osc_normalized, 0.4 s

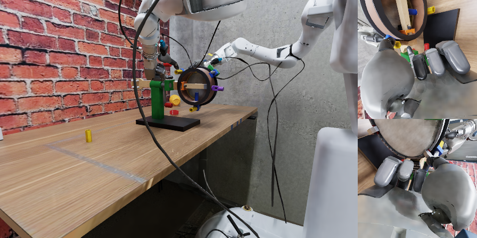R 529 -39 249, -20 96 -21, -65 3 76, 0, tips -53 -161 220, -56 -165 222, -30 -140 134, -6 -137 139, 10 -146 127. L 519 78 246, -48 -79 -39, 64 -1 -77, 35, tips -61 148 219, -60 193 219, -28 153 120, -7 157 116, 12 161 110. Camera 28 820 242, 52 -83 -22, -85 -53 0

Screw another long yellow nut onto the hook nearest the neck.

[0.000, 0.000, 0.000, 0.000, 0.000, 0.000, 1.00, 0.000, 0.000, 0.000, 0.000, 0.000, 0.000, 0.000, 0.000, 0.000, 0.000, 0.000, 0.000, 0.000, 0.000, 0.000, 0.000, -0.001, -0.001, -0.005, 0.450, -0.025, 0.20, 0.000, 0.000, 0.000, 0.000, 0.000, 0.000, 0.000, 0.000, 0.000, 0.000, 0.000, 0.000, 0.000, 0.000, 0.000]
